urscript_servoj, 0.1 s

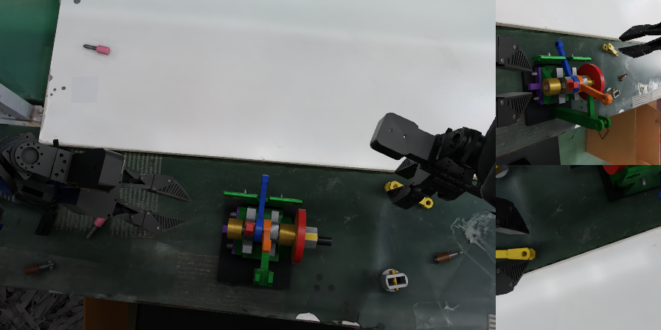R joints -102 -66 108 -128 -66 70 26, 351 -241 63, -3 12 -99, 95 -31 -7, 34. L joints 0 79 -10 -138 37 28 -56, 267 125 134, -8 -71 -70, -99 11 0, 28. Camera 203 9 893, 18 2 -98, 9 -100 0
servoj([-1.7801, -1.1534, 1.8902, -2.2317, -1.1563, 1.2202, 0.4525]) # right
rq_move(174) # right
servoj([0.0071, 1.3743, -0.1742, -2.4105, 0.6372, 0.4926, -0.9802]) # left
rq_move(189) # left

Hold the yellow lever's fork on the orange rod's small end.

servoj([-1.8003, -1.1053, 1.8790, -2.2336, -1.2009, 1.3324, 0.4033]) # right
rq_move(175) # right
rq_move(186) # left
